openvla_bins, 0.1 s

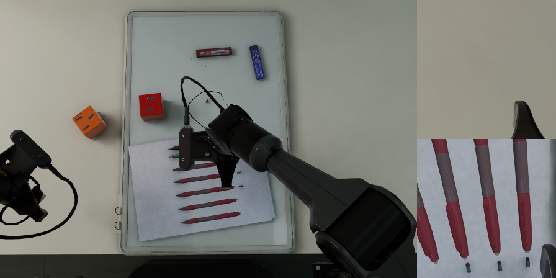R 34 33 807, 0 21 98, -1 -98 21, 2. L -352 101 732, 0 20 98, 75 64 -13, 40. Camera 865, 1 -20 -98

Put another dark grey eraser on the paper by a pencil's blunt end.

133 138 126 128 127 125 0 128 128 128 128 128 128 101
